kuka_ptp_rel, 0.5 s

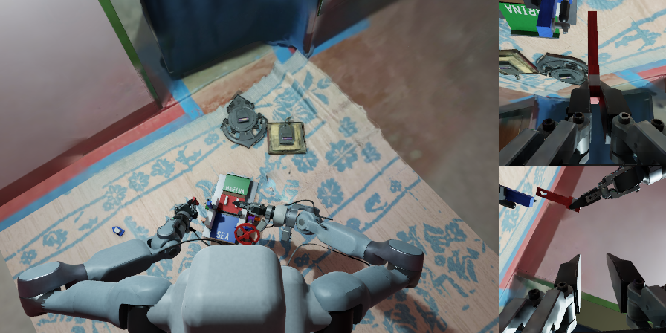R joints -35 39 -50 94 -77 4 34, 354 36 309, 28 95 -10, -34 20 92, 25. L joints 47 -18 41 -124 106 -1 43, 381 210 256, 69 -16 -70, 17 98 -6, 8. Camera 48 -24 1555, 35 0 -94, 0 -100 0

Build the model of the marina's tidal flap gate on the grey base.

L: PTP_REL {A1 0.90, A2 -3.26, A3 -2.30, A4 0.65, A5 2.53, A6 -4.63, A7 2.09}
L: GRIP(0.0)
